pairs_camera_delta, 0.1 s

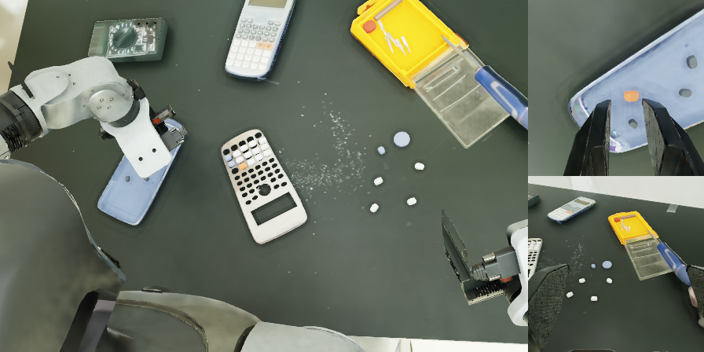R 212 27 525, -20 -75 63, 93 -34 -11, 82. L -153 -44 811, 25 34 91, -84 54 3, 21. Camera 702, -25 -33 -91

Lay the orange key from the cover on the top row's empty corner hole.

R: position x=+0 y=+0 z=+0 | L: position x=+0 y=+2 z=+2 rotation rx=-0.3 ry=-0.4 rz=-0.4 grip=+1
